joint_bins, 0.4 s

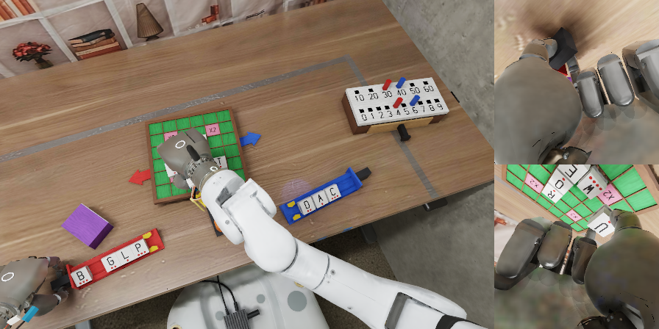R joints -50 -14 -42 -114 -89 -25 46, 529 47 108, 25 1 -97, -97 3 -25, 29, tips -62 -144 230, -60 -183 231, -30 -138 133, -6 -138 135, 8 -150 123. L joints 99 58 -14 -117 40 -1 -14, 393 350 22, 0 0 -100, 99 14 0, 15, tips -60 153 217, -62 179 220, -35 150 122, -17 156 123, 5 158 114. Camera 173 11 783, 41 -15 -90, -35 -94 0

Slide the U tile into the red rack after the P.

105 119 111 115 110 122 100 61 128 128 128 128 128 128 128 128 128 128 128 128 128 128 128 128 128 128 128 128 128 128 28 128 128 128 128 128 128 128 128 128 128 128 128 128 128 128
